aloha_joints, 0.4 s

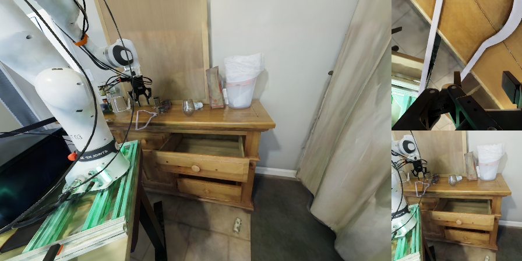R joints 27 -19 42 -151 16 136 128, 160 383 116, 1 0 -100, 95 32 1, 53. Camera 247 -493 299, 24 86 -46, 94 -32 -10
[0.465, -0.338, 0.733, -2.628, 0.288, 2.365, 2.228, 0.60]

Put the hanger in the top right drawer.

[0.447, -0.197, 0.839, -2.504, 0.288, 2.329, 2.492, 0.61]
